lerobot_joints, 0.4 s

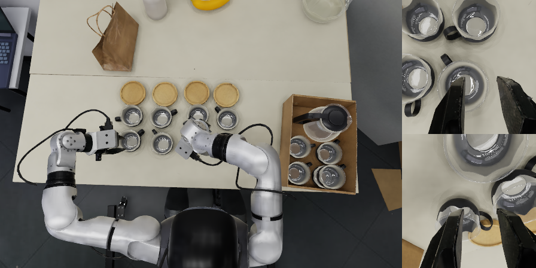R joints -117 -18 106 9 21 27 66, 298 8 99, 20 -16 -97, 59 81 -1, 26. L joints -51 95 -59 20 -47 -16 -78, 244 259 122, 11 -58 -80, -99 -14 -4, 26. Camera 142 1 896, 18 2 -98, 3 -100 -1
{"right_j1.pos": -116.8, "right_j2.pos": -18.0, "right_j3.pos": 106.0, "right_j4.pos": 8.7, "right_j5.pos": 20.6, "right_j6.pos": 27.4, "right_j7.pos": 66.3, "right_grip.pos": 31, "left_j1.pos": -51.0, "left_j2.pos": 94.9, "left_j3.pos": -58.7, "left_j4.pos": 20.4, "left_j5.pos": -47.2, "left_j6.pos": -15.9, "left_j7.pos": -78.5, "left_grip.pos": 32}

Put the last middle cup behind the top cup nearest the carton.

{"right_j1.pos": -118.1, "right_j2.pos": -38.7, "right_j3.pos": 107.8, "right_j4.pos": -6.7, "right_j5.pos": 21.0, "right_j6.pos": 22.5, "right_j7.pos": 65.3, "right_grip.pos": 33, "left_j1.pos": -52.8, "left_j2.pos": 102.1, "left_j3.pos": -55.2, "left_j4.pos": 17.3, "left_j5.pos": -65.8, "left_j6.pos": -3.4, "left_j7.pos": -77.2, "left_grip.pos": 33}
